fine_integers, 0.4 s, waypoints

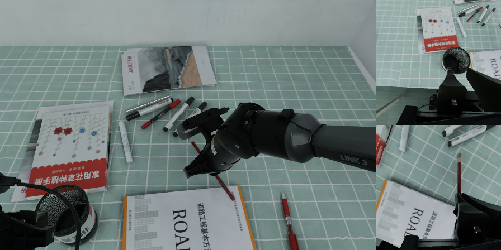R 317 -23 62, 30 16 -94, 49 -87 1, 6. L 165 271 156, 56 -3 -83, -2 -100 2, 36. Camera 18 29 568, 63 -1 -78, -1 -100 0
31659,-2275,6210,-29244,-7617,-5106,575,16500,27093,15618,29798,-254,9037,3599

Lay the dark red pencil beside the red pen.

23796,-11391,6037,-30811,-720,-5752,0,16431,27475,15665,29985,-286,8983,3614
